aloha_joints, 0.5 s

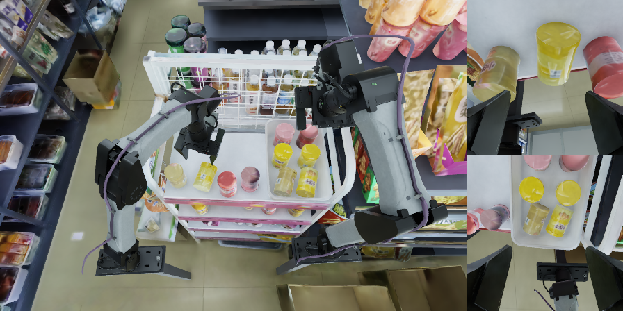R joints 14 86 111 -87 6 12, 275 -252 324, 47 1 -88, 0 -100 -1, 87. L joints -35 120 108 -77 1 -17, 296 82 129, 0 -3 -100, -31 -95 3, 87. Camera -101 -22 896, 46 -1 -89, -5 -100 -1
[-0.612, 2.087, 1.884, -1.347, 0.024, -0.299, 1.00, 0.246, 1.495, 1.932, -1.522, 0.104, 0.216, 1.00]

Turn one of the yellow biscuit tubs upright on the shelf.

[-0.624, 2.153, 1.933, -1.379, 0.061, -0.273, 1.00, 0.246, 1.495, 1.932, -1.522, 0.104, 0.216, 1.00]
